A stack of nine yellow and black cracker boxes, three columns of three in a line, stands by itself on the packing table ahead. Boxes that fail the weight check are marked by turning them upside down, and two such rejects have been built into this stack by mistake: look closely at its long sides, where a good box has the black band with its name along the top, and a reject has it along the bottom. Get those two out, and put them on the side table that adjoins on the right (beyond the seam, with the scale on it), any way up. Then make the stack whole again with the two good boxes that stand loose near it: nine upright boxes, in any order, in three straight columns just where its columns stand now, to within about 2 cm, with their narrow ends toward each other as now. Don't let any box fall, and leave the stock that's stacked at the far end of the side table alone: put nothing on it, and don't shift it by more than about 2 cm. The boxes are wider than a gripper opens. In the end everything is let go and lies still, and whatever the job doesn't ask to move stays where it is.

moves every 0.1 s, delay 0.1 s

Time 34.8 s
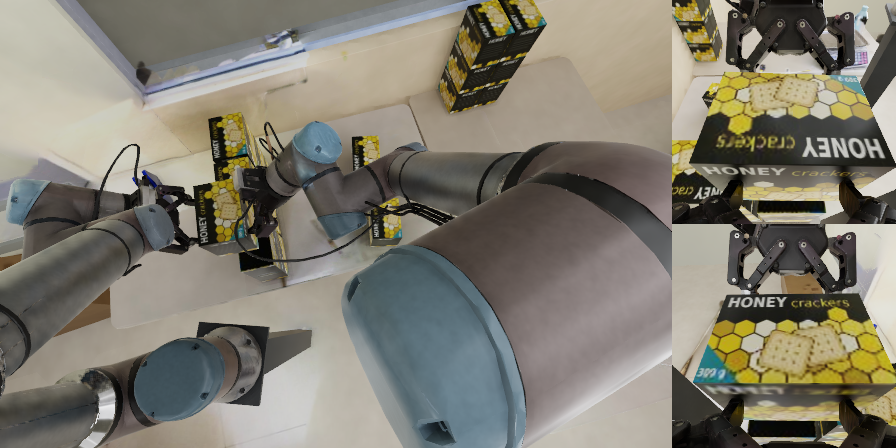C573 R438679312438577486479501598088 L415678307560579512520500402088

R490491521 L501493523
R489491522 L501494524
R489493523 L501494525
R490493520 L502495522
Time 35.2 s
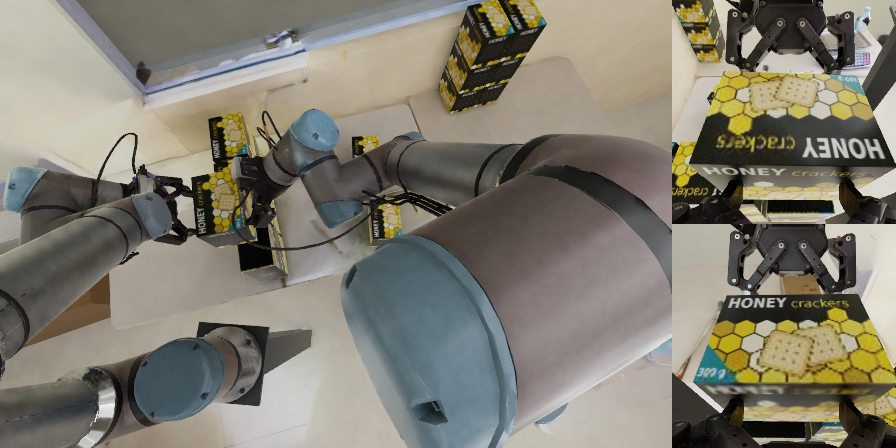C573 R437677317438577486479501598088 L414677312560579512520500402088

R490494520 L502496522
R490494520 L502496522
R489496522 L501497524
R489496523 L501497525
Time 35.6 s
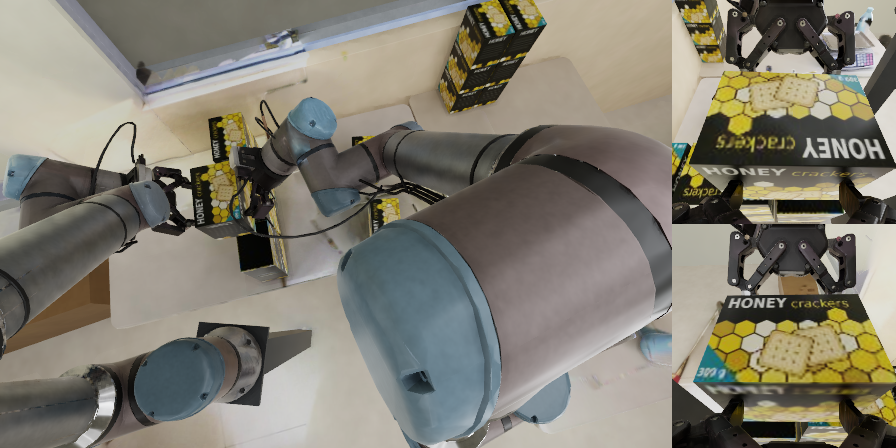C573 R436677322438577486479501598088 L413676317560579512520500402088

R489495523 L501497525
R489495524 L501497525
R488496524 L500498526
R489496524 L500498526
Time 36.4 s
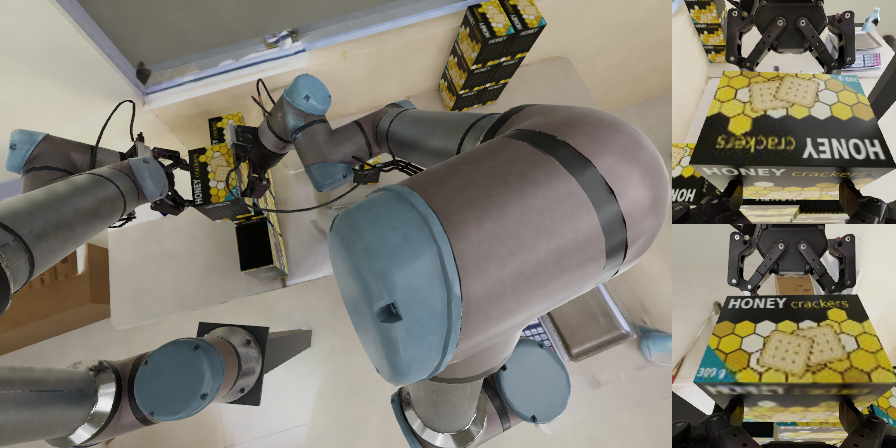C573 R433676333438577486479501598088 L410676329560579512520500402088

R489497524 L501499526
R489497524 L501499525
R488497524 L500499525
R489497523 L500499525
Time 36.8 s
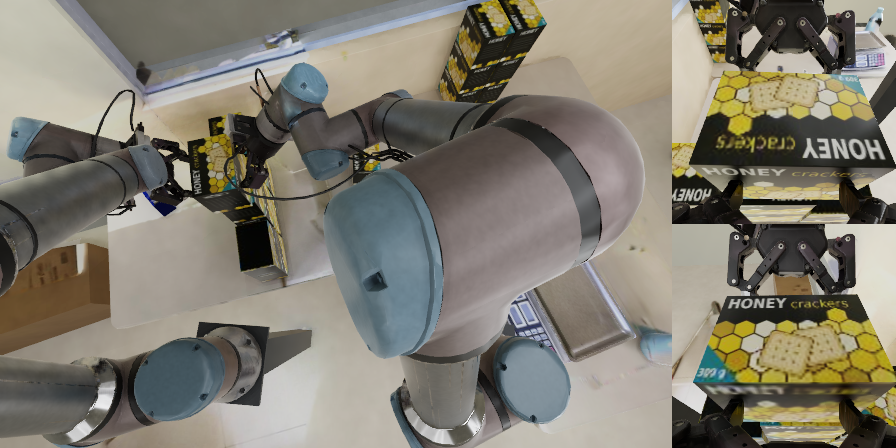C573 R432676339438577486479501598088 L409676334560579512520500402088

R490497518 L502498520
R490497518 L501498520
R489497519 L501499521
R490497520 L501499522
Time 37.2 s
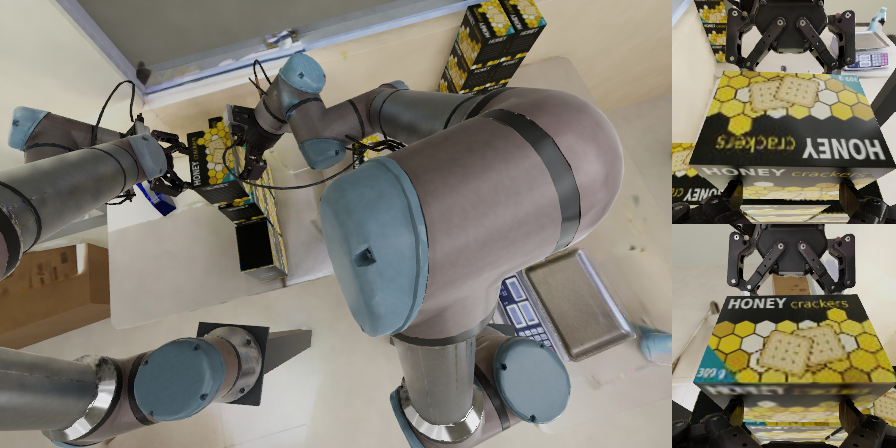C573 R431676344438577486479501598088 L408676340560579512520500402088

R490497522 L501499524
R489497523 L501499525
R489497524 L500499525
R489497523 L501499525
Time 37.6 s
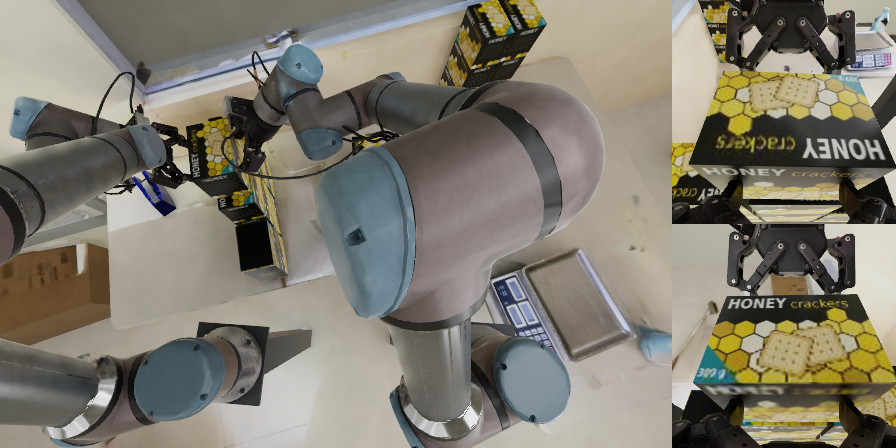C573 R430676350438577486479501598088 L407676345560579512520500402088

R489497523 L501499525
R489497519 L501499521
R489497519 L501499521
R490497519 L501499521
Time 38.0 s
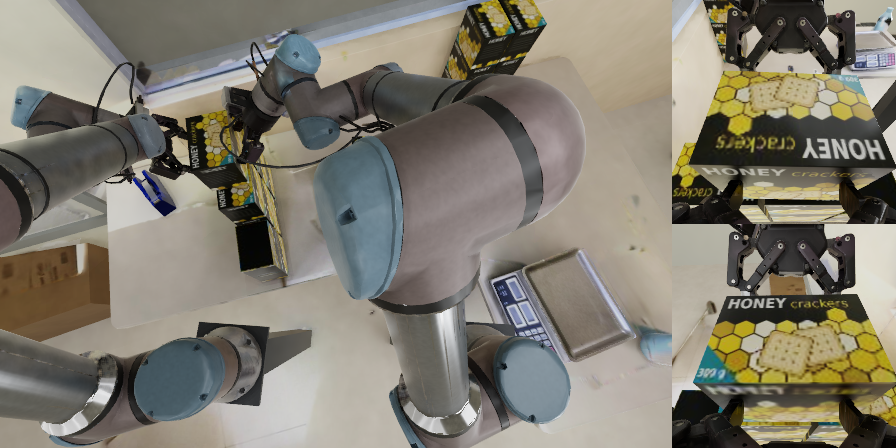C573 R429677355438577486479501598088 L406676350560579513520500402088

R489497521 L501499523
R489497522 L501499524
R489498523 L501499525
R489498523 L501499525
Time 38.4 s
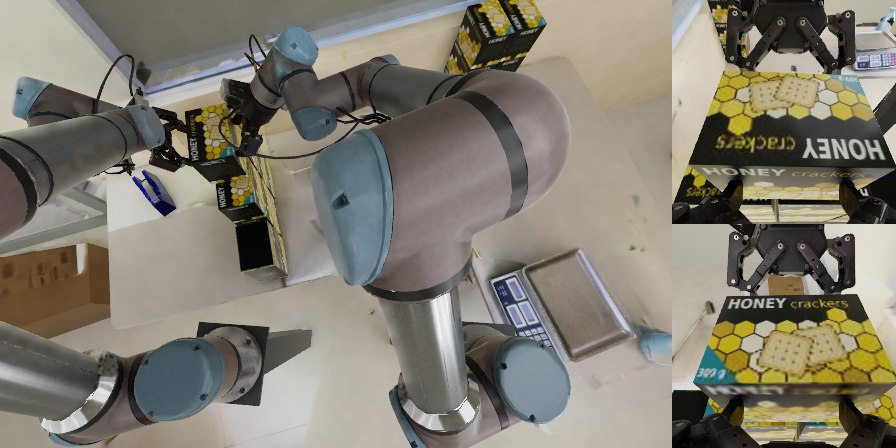C573 R428677360438577486479501598088 L404676355560579513520500402088

R489497523 L501499525
R488497523 L500499525
R489497518 L501499520
R490497518 L502500520
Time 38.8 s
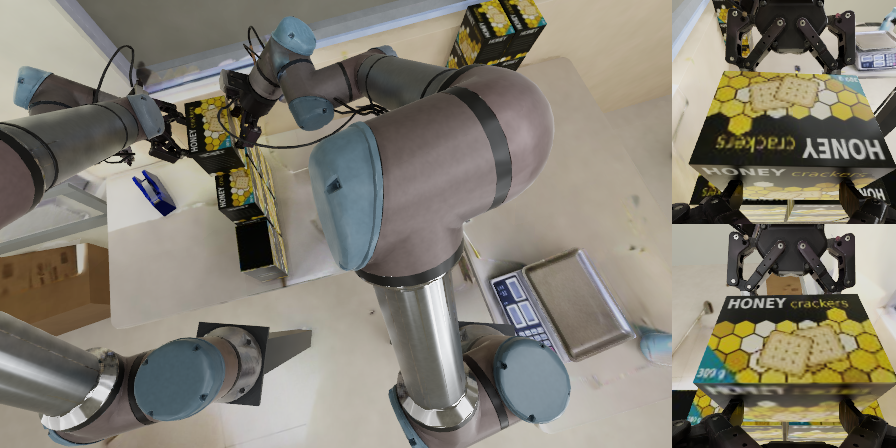C573 R426677366438577486479501598088 L403676361560579513520500402088

R490498519 L502500521
R489498520 L501500522
R489498522 L501500524
R489498522 L501500524
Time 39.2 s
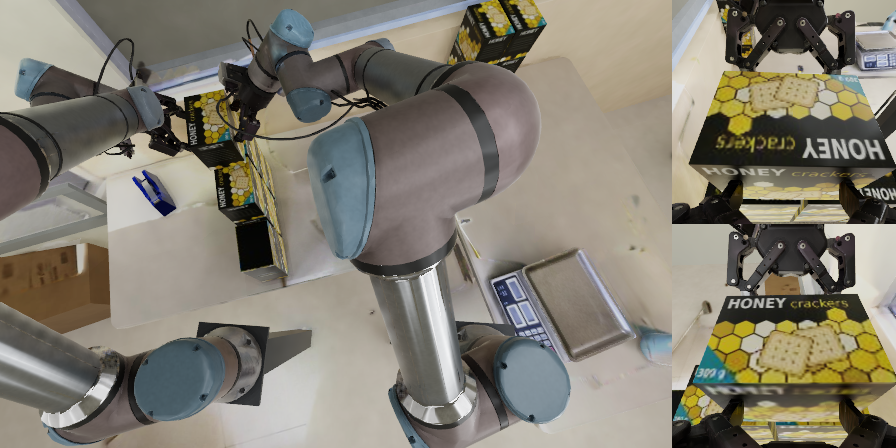C573 R425677371438577486479501598088 L402677366560579513520500402088

R489498522 L501500524
R490498517 L502500519
R490499515 L502501517
R491500513 L503503516
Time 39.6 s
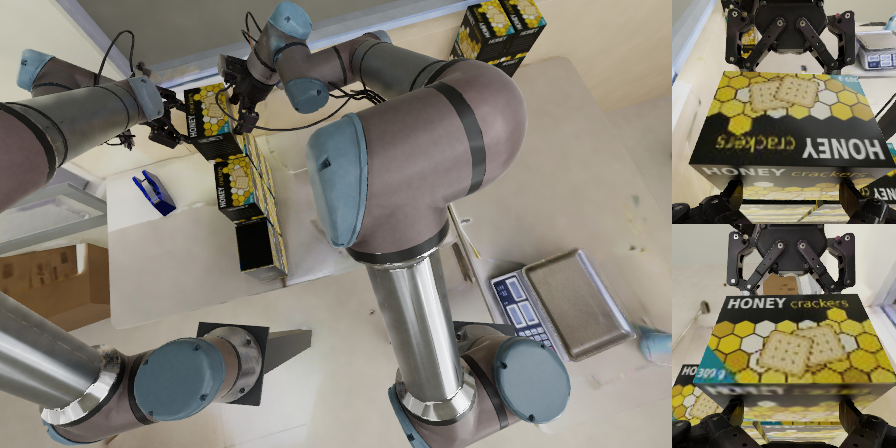C573 R424678376438577486479501598088 L401677371560579513520500402088

R491501513 L503503515
R491501513 L503504515
R492500510 L504503512
R492501508 L504504510
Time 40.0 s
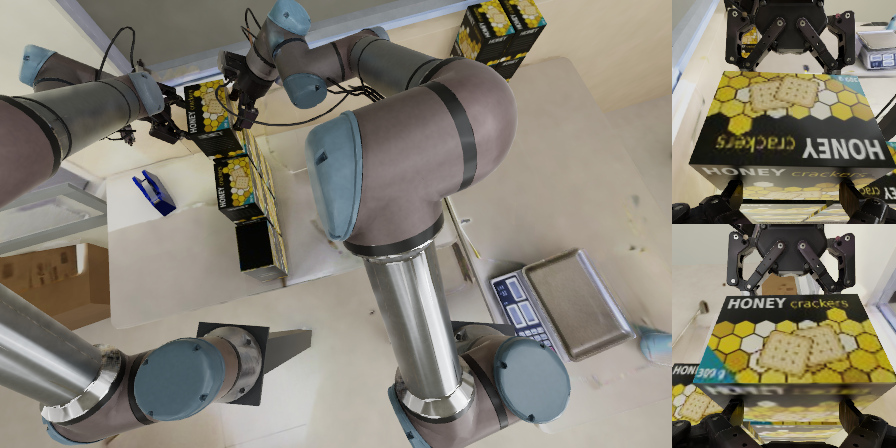C573 R423679379438577486479501598088 L400678375560579513521500402088

R493502506 L505505509
R493503506 L505505508
R493503505 L505506507
R493504504 L505506506
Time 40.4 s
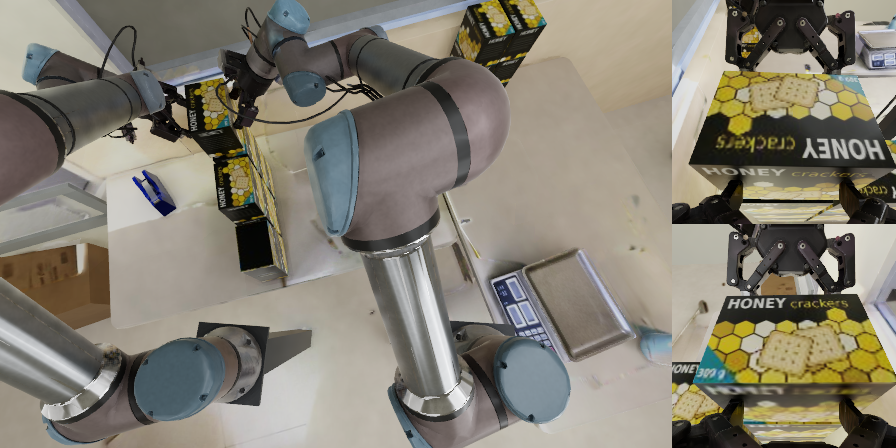C573 R423680381438577486479501598088 L400679376560579512520500402088

R494504503 L506506505
R494503502 L506506504
R494502501 L506504503
R494501500 L506504502
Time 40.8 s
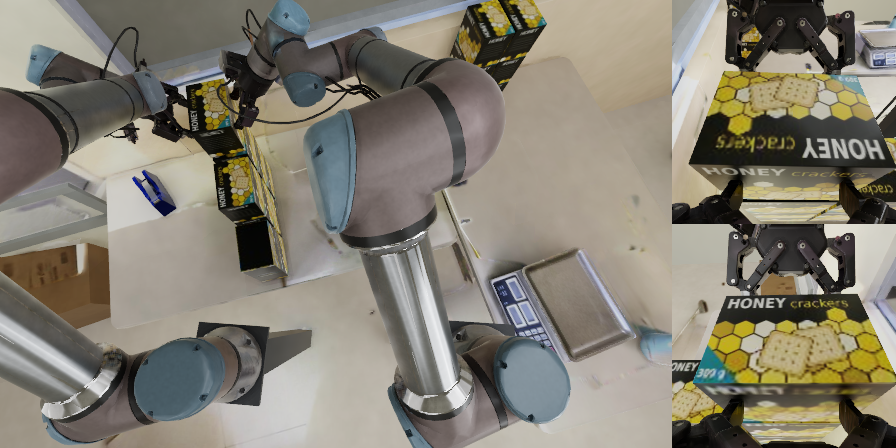C573 R423682382438577486479501598088 L399681377560579512520500402088

R494501500 L506504502
R494501500 L506504502
R495501499 L506504501
R495501499 L506503501
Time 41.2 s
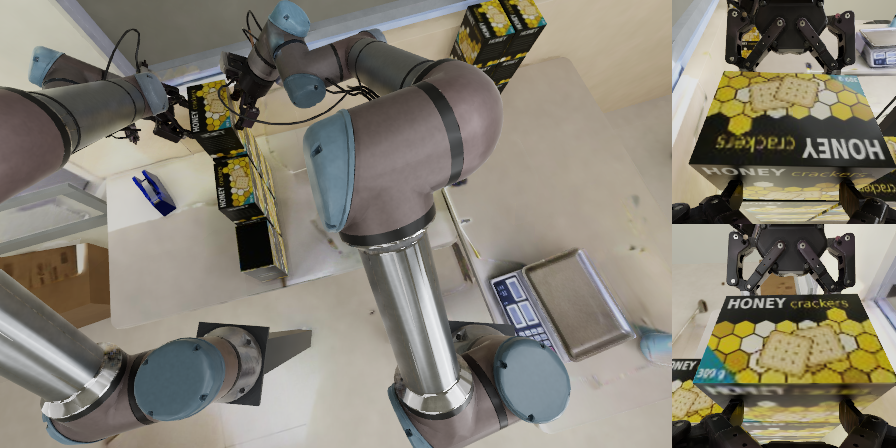C573 R423683383438577486479501598088 L399682378560579512520500402088

R495500499 L506503501
R495500499 L506503501
R495500498 L506503501
R495500498 L506503501
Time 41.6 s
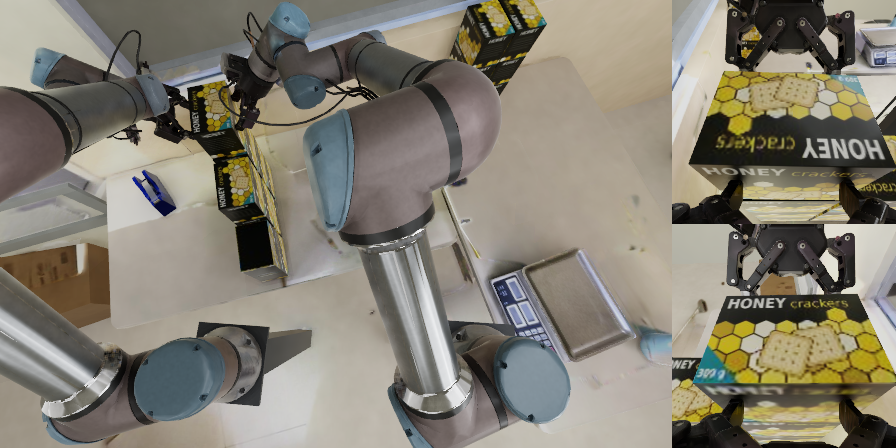C573 R423684383438577486479501598088 L399683378560579512520500402088

R495501498 L506503501
R495501498 L506503501
R495501498 L507503500
R495501498 L507503500
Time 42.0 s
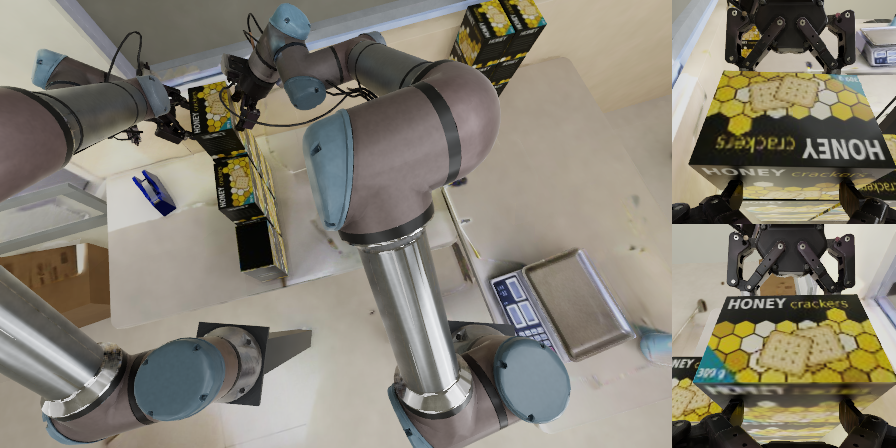C573 R423684383438577486479501598088 L399684378560579513520500402088

R495501498 L507503500
R495501498 L507503500
R495500498 L507502500
R495500498 L507502500
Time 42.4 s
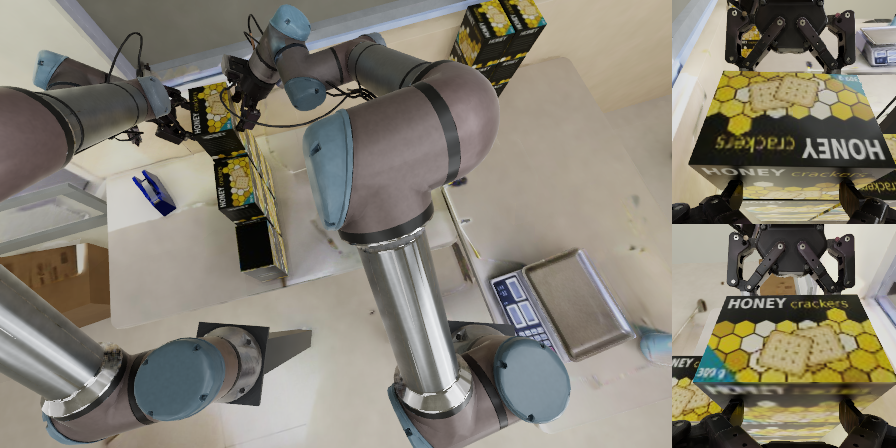C573 R423685383438577486479501598088 L399684378560579513520500402088

R495499498 L507501500
R495499498 L507501500
R495499498 L506501500
R495498498 L506500500
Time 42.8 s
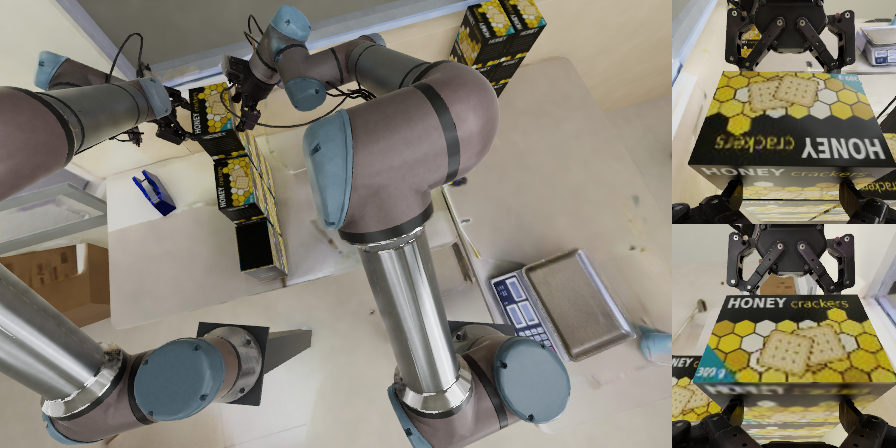C573 R423685383438577486479501598088 L399685378560579513520500402088

R495498498 L506500500
R495498498 L506500500
R495498498 L506500500
R495498498 L506500500
R495498498 L506500500
R495498498 L506500500
R495498498 L506500500
R500498499 L500500499
R506498500 L495500497
R512498501 L489501496
R515499502 L486501496
R517501500 L484503492
